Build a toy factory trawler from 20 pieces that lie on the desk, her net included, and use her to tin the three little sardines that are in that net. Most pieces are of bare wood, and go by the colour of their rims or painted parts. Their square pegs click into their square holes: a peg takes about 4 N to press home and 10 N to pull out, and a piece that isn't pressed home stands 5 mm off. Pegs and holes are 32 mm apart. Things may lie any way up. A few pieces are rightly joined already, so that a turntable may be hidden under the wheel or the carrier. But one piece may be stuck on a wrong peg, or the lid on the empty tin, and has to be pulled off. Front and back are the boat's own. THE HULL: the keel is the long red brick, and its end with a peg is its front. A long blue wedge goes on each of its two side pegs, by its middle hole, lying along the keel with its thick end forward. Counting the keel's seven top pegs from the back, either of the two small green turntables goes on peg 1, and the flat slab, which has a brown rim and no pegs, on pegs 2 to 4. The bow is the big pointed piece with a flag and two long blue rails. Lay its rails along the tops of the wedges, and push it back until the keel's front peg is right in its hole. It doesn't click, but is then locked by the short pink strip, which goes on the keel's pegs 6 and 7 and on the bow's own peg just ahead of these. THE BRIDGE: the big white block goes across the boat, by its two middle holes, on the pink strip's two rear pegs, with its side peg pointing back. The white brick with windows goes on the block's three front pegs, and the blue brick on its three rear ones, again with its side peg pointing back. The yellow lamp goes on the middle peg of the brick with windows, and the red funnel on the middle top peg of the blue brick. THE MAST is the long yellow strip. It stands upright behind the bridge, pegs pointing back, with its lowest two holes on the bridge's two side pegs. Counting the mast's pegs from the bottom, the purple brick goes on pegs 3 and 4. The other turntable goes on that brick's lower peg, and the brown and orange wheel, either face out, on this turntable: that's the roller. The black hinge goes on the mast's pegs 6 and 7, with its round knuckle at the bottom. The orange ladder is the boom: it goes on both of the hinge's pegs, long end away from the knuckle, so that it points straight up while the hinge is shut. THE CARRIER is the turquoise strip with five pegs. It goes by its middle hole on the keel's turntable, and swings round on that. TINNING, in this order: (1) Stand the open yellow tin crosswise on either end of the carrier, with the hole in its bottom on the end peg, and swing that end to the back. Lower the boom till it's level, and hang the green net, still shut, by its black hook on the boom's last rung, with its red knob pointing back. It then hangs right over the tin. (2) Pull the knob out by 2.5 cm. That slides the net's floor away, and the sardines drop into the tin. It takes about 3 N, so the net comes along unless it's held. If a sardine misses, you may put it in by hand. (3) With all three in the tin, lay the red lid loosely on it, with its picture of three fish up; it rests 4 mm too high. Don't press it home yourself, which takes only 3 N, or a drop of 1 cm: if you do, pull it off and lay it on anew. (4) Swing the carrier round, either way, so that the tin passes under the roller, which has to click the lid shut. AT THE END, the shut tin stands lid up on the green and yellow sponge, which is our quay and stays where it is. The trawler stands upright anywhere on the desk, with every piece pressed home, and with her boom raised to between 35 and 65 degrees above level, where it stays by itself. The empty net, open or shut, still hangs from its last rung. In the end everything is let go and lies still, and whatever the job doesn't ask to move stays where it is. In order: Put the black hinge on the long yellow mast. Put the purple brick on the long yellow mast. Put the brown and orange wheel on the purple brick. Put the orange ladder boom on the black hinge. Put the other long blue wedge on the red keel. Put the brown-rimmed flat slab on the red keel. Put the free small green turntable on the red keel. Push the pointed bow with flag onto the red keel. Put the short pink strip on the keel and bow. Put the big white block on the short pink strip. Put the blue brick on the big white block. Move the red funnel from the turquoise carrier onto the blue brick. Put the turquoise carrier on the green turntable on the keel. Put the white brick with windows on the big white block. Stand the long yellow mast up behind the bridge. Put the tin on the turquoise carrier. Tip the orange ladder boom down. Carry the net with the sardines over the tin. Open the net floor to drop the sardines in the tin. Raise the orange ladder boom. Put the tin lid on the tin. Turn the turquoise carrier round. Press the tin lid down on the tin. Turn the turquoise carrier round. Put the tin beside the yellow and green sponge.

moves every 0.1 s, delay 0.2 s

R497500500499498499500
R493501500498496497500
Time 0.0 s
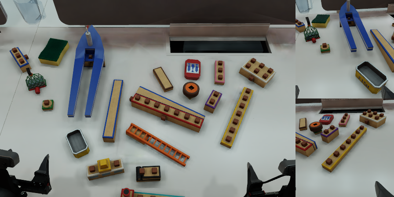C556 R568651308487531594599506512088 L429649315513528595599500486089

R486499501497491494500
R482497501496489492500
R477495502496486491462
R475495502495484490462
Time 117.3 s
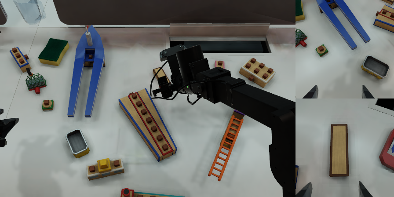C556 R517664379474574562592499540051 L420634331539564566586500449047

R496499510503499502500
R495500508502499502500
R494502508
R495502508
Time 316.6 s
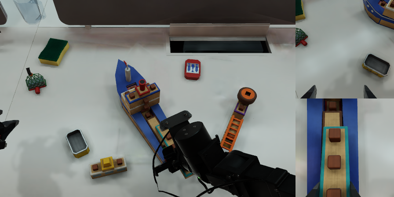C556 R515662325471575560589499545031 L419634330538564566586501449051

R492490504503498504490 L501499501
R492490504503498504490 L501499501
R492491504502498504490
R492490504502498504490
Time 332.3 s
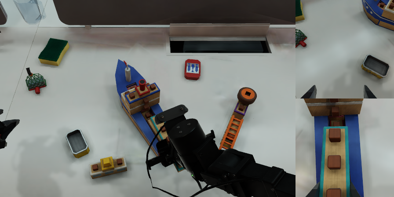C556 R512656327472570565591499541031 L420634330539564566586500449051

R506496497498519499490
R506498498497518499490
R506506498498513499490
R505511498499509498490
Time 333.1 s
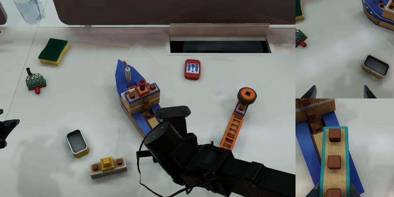C556 R513656326494573568599499511031 L420634330539564566586500449051

R502511500
R502509500
R502505501
R501502501500500500490
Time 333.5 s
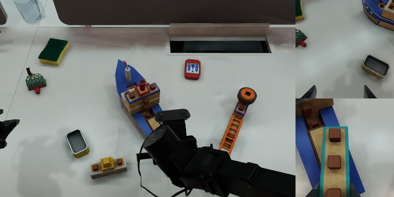C556 R513659326494573568599498510031 L420634330539564566586500449051

R502502501
R502502500
R501503499
R501503499
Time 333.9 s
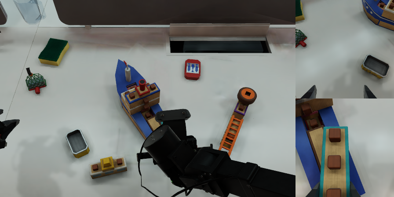C556 R513659326494573569600499510031 L420634330539564566586500449051

R501502499
R501502499
R501502499
R501502499
R501502499
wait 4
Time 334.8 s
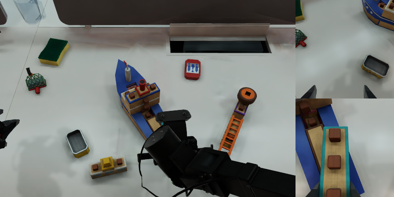C556 R514659326494573568599499510031 L420634330539564566586500449051

R500501500500499501490
R501502500
R501502500
R500503500
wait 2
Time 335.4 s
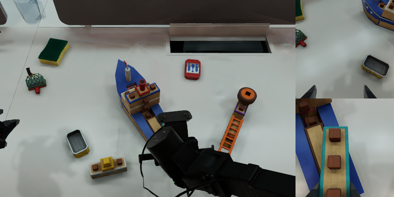C556 R514660326493573568599499511031 L420634330539564566586500449051

hold
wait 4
R500501500501500500490
hold
hold
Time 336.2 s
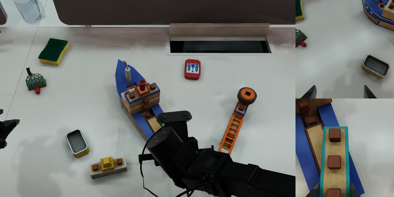C556 R514660326493573568599500511031 L420634330539564566586500449051

hold
hold
hold
hold
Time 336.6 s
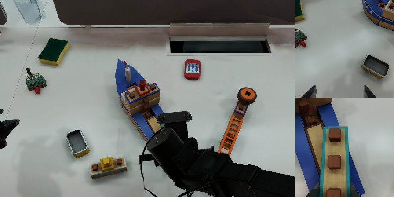C556 R514660326493572569599500511031 L420634330539564566586500449051

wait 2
R501500499499500500490
R502501497
R502503496
R502504496
R500502498
R499501499
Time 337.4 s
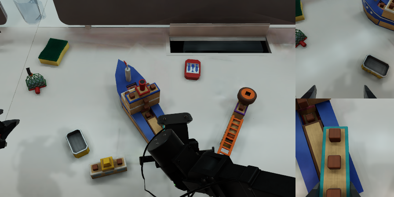C556 R515661325493573568599499511031 L420634330539564566586500449051

hold
R500501500
R500502500
R500502500
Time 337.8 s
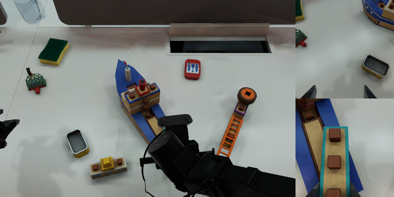C556 R515662325493573568599499511031 L420634330539564566586500449051

R500503500
R500504499
R500503500
R501503500
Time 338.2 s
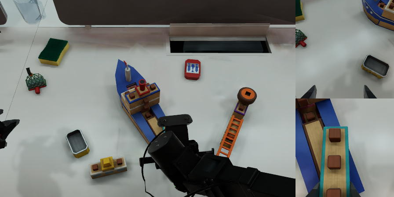C556 R514662325493572569599500511031 L420634330539564566586500449051

R501507500497499500490
R501511499496499499490
R502515494494498497490
R504516490492498496490
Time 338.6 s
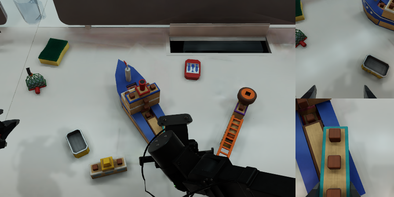C556 R514663326492572569599500511031 L420634330539564566586500449051

R506520486490497496490
R508524482488496495490
R508522482489497495490
R507520483490497495490
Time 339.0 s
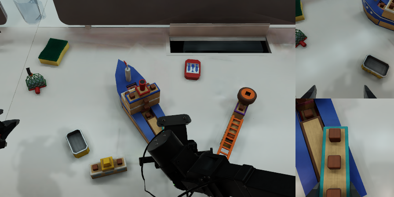C556 R514664326492573567599500511031 L420634330539564566586500449051

R507521483490497495490
R507520483490497495490
R505514488493498497490
R503508492495499498490
R501502497498499500490
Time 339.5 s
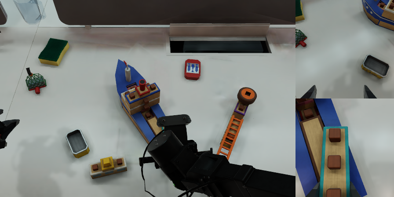C556 R514664326493573568599500511031 L420634330539564566586500449051

R500497501501500501490
R500498500
hold
hold
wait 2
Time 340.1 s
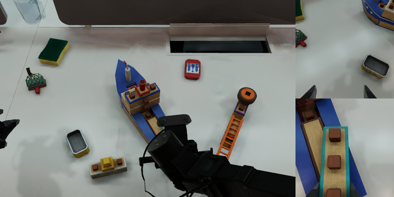C556 R514664326492573568599500511031 L420634330539564566586500449051

R500500501499498499490
R499499501500496498490
R497499500500491499490
R497499500500489500490
R497499500499487501490
R496499500500486500490
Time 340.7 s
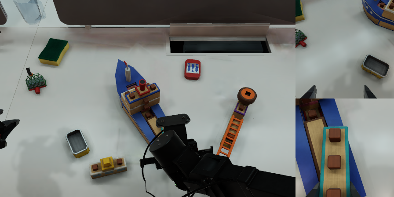C556 R514664326489573568598498517031 L420634330539564566586500449051

R496500499500485500490
R496500499500485500490
R496500499500486501490
R496499499500487501490
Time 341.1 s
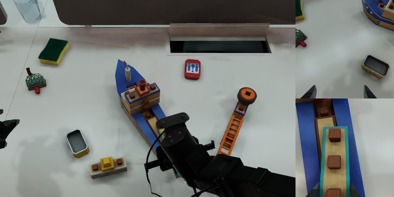C556 R514664326479573565594498533031 L420634330539564566586500449051

R497499499500490500490
R497499499500492500490
R498500500500496500490
R497500500
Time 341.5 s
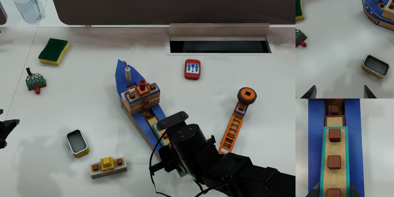C556 R513664326470573561589498546031 L420634330539564566586500449051

R498500500
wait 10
R499499500500499501521
R499499500500499501521
R499499500500500500518
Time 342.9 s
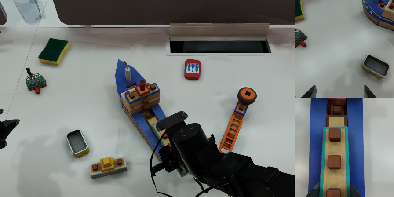C556 R513664326469573561588498547032 L420634330539564566586500449051

hold
R502500499
R503500499
R503500499
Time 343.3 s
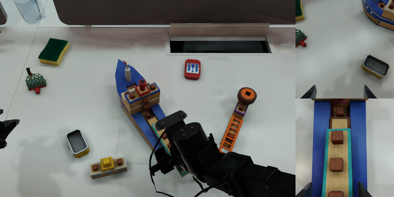C556 R512664326467573560588500548050 L420634330539564566586500449051

R503500499
R503501499
R503501499
R502500499
R502500499
R502500499
R502500500
R502500500
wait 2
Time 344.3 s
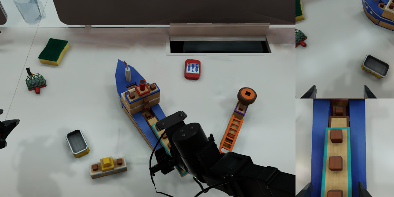C556 R513664326468573560588499548050 L420634330539564566586500449051

R501499501
R501499502
R501499501500500501460
R501500501500500500460
R500500500500500501462
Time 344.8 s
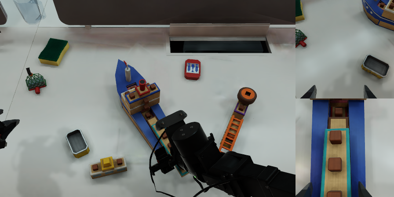C556 R513663326469573561588499547038 L420634330539564566586500449051

R500501499500500500469
R500500499500500500469
R500500500500500500469
R502507497499499499490
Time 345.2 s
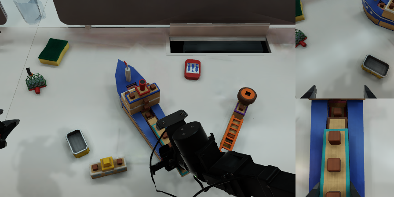C556 R513663326468573561588499547031 L420634330539564566586500449051

R503513495497499498490
R507520489494499496490
R511528483490499493490
R516535476487498490490
R520543470483497488490
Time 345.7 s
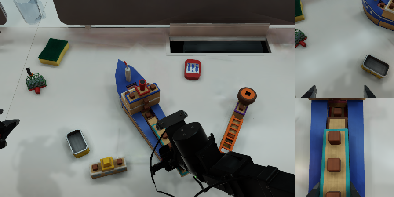C556 R513664326468573561588499547031 L420634330539564566586500449051

R520541471484497488490
R519539471484498489490
R518538471485497489490
R519538472485498489490
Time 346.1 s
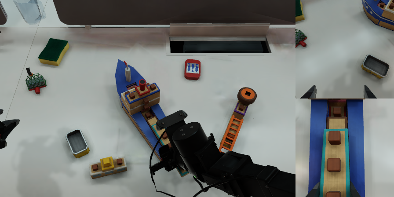C556 R513664326469573561588499547031 L420634330539564566586500449051

R513528480489498492490
R508518488494498496490
R504510494497499498490
R499501501501499501490
R500502500
R500503499
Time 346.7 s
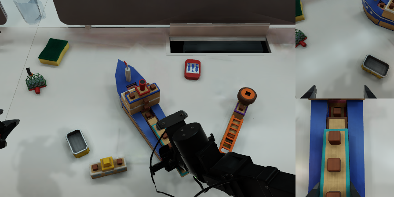C556 R513664326468573561588499547031 L420634330539564566586500449051

R500504499
R500504499
R500503499
R500503499
R500504499
R500504499
R505513492496499497490
R510523485492499494490
R514531479490499493490
R518538473487499492490
R521542470484498491490
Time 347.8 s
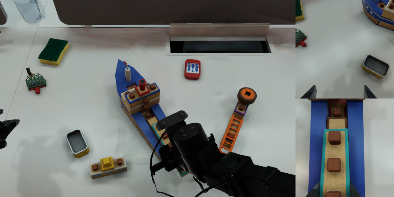C556 R513664327468572562588499547031 L420634330539564566586500449051

R524546466482498489490
R523545467483498490490
R522542468484498491490
R522541468483498489490
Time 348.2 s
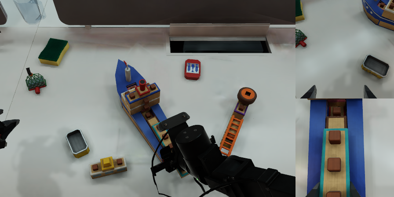C556 R513665326466571562589502546031 L420634330539564566586500449051

R522541468482498486490
R521540468481497483490
R521539468480497482490
R521538468482497482490
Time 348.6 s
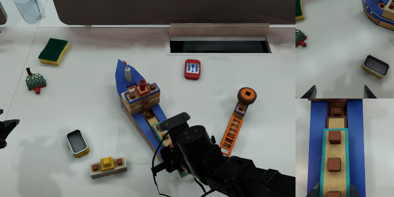C556 R513665326467572561588501547031 L420634330539564566586500449051

R521537468483497482490
R521538468485497486490
R522539468486497489490
R517530476490498493490
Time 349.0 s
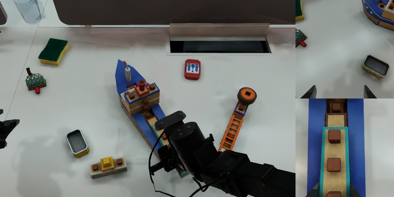C556 R513665326471575560589497546031 L420634330539564566586500449051

R511521483492498496490
R507514489494498497490
R504508494497499499490
R501503498499499500490
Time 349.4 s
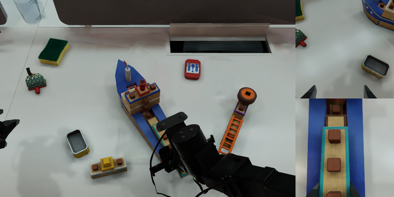C556 R513665326469573561589498546031 L420634330539564566586500449051

R498498502501499501490
R499499501
hold
hold
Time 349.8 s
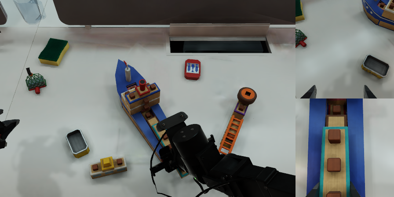C556 R513665326469573561588499547031 L420634330539564566586500449051

hold
R499499501500500501520
R499499501500500501520
R499499501500500501517
hold
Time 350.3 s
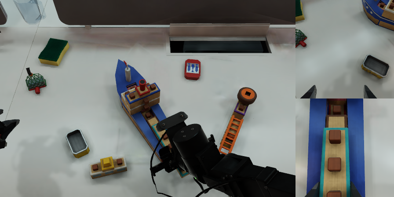C556 R513665326468572561588499547040 L420634330539564566586500449051

hold
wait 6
R502495496
R504490492
R506481482
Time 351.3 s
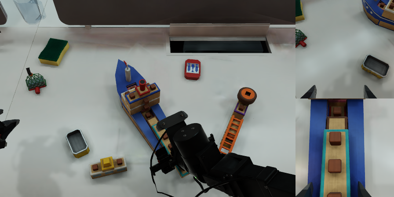C556 R513664326468572561588499547049 L420634330539564566586500449051

R509477474
R499481471499504499539
R488488472499506499539
R482491474499507499525
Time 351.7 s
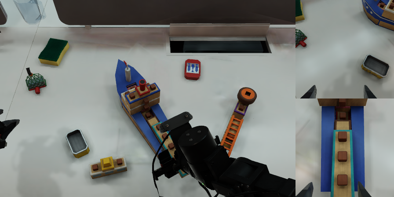C556 R513656320466571562588500548056 L420634330539564566586500449051

R478492479500508499507
R475496481500508499500
R474498482500508499500
R473499485500509499500
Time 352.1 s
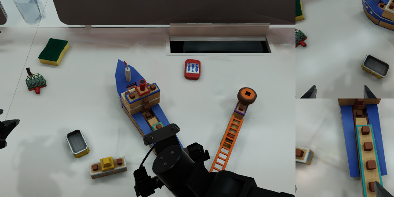C556 R504652311470571563590500543087 L420634330539564566586500449051

R471501488501509499500
R472503489501509499500
R472505491501508499500
R474506494501508499500
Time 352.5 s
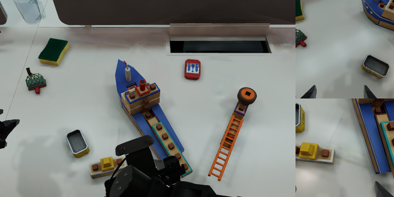C556 R491652305475571565593500536087 L420634330539564566586500449051

R478507497501507499500
R488504499501505499500
R493505502502504499500
R493506504502504498500
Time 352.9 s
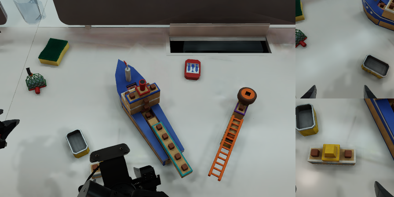C556 R480654302479572567596501529087 L420634330539564566586500449051

R492507504502504498500
R495505503502503498500
R498504503502502498500
R500504504502502498500
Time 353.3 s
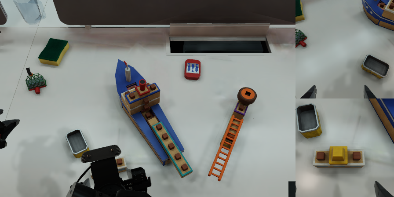C556 R475657303481571568597501526087 L420634330539564566586500449051

R501504505
R502504507
R502503507
R502501505
